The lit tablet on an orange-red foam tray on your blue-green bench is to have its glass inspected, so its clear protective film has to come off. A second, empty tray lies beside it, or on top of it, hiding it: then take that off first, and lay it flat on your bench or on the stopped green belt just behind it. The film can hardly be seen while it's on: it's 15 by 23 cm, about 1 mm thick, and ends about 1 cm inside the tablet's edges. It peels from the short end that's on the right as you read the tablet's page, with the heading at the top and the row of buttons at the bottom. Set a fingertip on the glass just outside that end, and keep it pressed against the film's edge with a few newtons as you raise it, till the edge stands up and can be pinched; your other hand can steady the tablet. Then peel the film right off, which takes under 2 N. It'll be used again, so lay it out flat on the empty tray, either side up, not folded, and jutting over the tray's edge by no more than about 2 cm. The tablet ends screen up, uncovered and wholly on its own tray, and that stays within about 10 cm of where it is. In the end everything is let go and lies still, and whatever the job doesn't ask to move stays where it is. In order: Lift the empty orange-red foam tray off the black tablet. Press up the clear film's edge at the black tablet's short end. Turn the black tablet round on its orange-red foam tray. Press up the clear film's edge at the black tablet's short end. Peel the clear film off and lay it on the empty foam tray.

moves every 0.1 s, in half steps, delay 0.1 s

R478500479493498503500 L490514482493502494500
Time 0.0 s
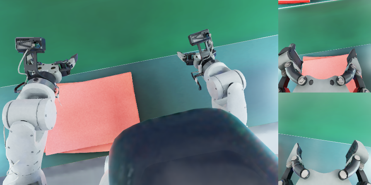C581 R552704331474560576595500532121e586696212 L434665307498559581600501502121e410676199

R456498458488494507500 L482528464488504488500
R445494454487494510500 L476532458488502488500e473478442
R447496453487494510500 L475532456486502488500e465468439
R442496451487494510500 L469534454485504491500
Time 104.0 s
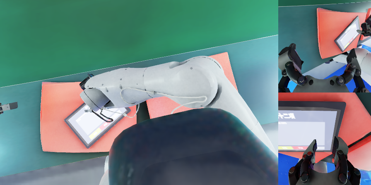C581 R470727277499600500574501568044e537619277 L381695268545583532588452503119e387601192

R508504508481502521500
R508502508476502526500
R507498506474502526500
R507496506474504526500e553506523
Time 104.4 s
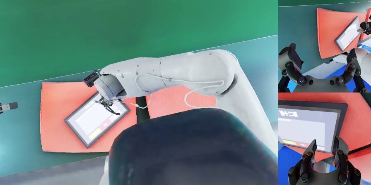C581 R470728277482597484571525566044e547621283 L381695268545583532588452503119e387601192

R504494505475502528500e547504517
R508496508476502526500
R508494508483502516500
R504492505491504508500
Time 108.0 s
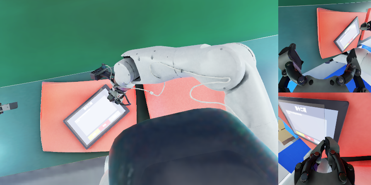C581 R470725277464587467565549558000e551616284 L381695268545583532588452503119e387601192

R490460491
R481454482
R473446472
R466442467
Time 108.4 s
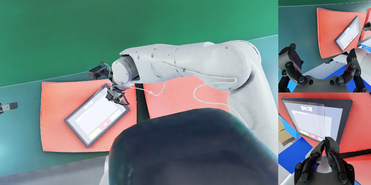C581 R469718276464588468566548558000e551611283 L381695268545583532588452503119e387601192

R459436461
R458436457
R453434453
R453432451
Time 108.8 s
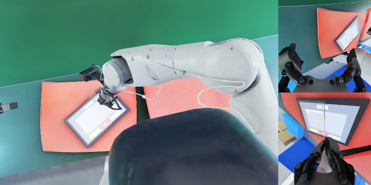C581 R462706271464588468566548558000e549605281 L381695268545583532588452503119e387601192

R452430449
R452432449e492486491
R451432447e491492493
R448430446496498506500
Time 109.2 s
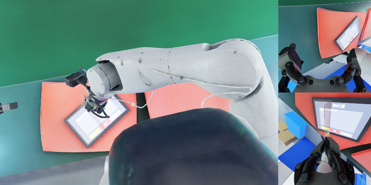C581 R454694263464588468566548558000e546601278 L381695268545583532588452503119e387601192

R449432448497498503500
R450432450
R452432449
R454430450e479490483
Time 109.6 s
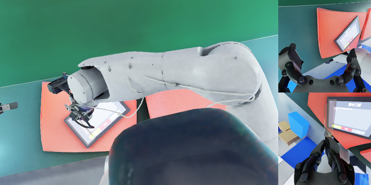C581 R445682256464588468566548557000e543598275 L381695268545583532588452503119e387601192

R459428455e481488482
R459424455497496503500
R475452467
R489480479
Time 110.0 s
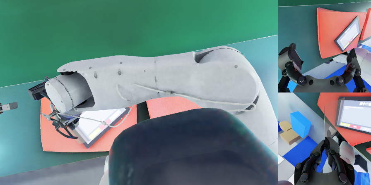C581 R439670250463588469565548558000e539595271 L381695268545583532588452503119e387601192

R498496486
R498496486
R498496486
R500496489
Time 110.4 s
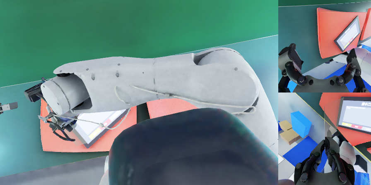C581 R438669250464587468565549558000e539594271 L381695268545583532588452503119e387601192

R499498492
R499500494
hold
hold
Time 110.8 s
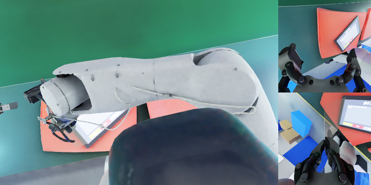C581 R438669249464587467565549558000e539594271 L381695268545583532588452503119e387601192

hold
hold
R527500512499506503500
R556500524497510503500
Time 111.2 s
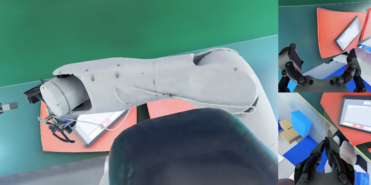C581 R440669249462587467565550558000e542594272 L381695268545583532588452503119e387601192

R568498532497512503500
R567498534499514503500
R570500535499514503500e575474513
R569502534499514503500e573472508
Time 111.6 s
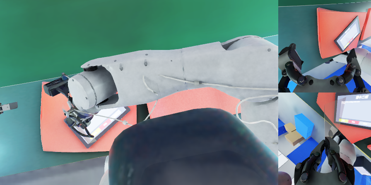C581 R453669254457585469568553551000e556591277 L381695268545583532588452503119e387601192

R570502537501514502500
R571500535501514502500
R567500534499514503500
R568500532499512503500
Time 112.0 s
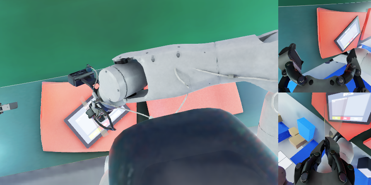C581 R466669260453584473571554544000e570588278 L381695268545583532588452503119e387601192

R569500534499514503500
R567500534499514503500
R569500534499514503500
R571500533499514503500
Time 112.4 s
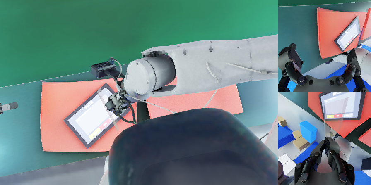C581 R479670265450583476574556538000e585588278 L381695268545583532588452503119e387601192

R566500532499514503500
R566500532499514503500
R569500534499514503500
R568498532497514503500
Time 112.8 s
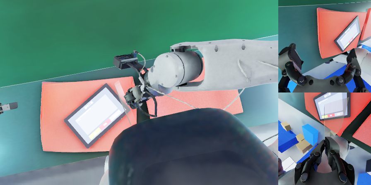C581 R492670271446582480576557531000e600590274 L381695268545583532588452503119e387601192

R566498532498514505500
R568500532500514504500
R567500530499514503500
R567502530497514503500
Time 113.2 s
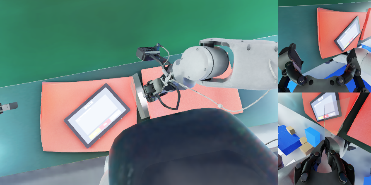C581 R505670277443580483577560524000e615593268 L381695268545583532588452503119e387601192

R570506531497512503500
R559506525499510503500
R557512521500508504500
R563518519498506505500
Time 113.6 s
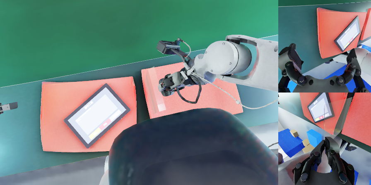C581 R519672282440579486577562519000e627599260 L381695268545583532588452503119e387601192

R545514513497506503500
R543520514499504503500
R554532514499502503500
R539526509
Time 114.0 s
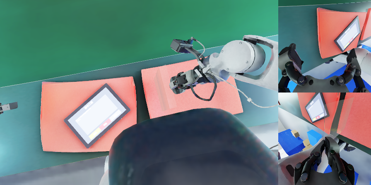C581 R528676284439578486576563518000e633605255 L381695268545583532588452503119e387601192

R538526512
R549536514
R540530511
R537532510
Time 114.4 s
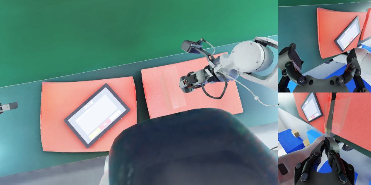C581 R536682286438577486576563516000e637611250 L381695268545583532588452503119e387601192

R547542513
R547542513499502503500e519538474
R546542511e518536475
R550548511
